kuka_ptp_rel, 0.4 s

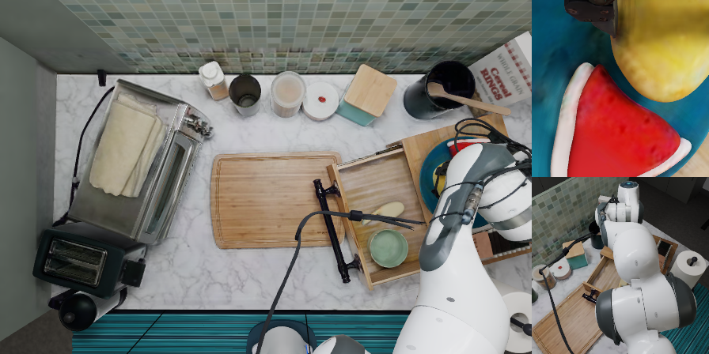R joints -23 28 -21 -88 10 113 -18, 522 -433 200, 1 1 -100, 47 88 1, 77. Camera 496 34 1071, 4 1 -100, 0 -100 -1

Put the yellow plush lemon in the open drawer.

PTP_REL {A1 -0.11, A2 -0.01, A3 0.12, A4 0.05, A5 -0.07, A6 -0.05, A7 0.02}
GRIP(36.8)
